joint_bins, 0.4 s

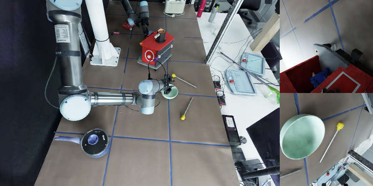R joints 58 -86 82 4 109 266, 593 -459 203, 62 56 -55, -5 72 69, 31. L joints -30 -107 -95 -169 -111 104, 383 107 169, 14 -80 -58, 31 59 -74, 16. Camera 404 -1125 1024, -3 57 -82, 100 7 1

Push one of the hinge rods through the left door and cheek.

128 128 128 128 128 128 88 125 121 136 125 124 139 0
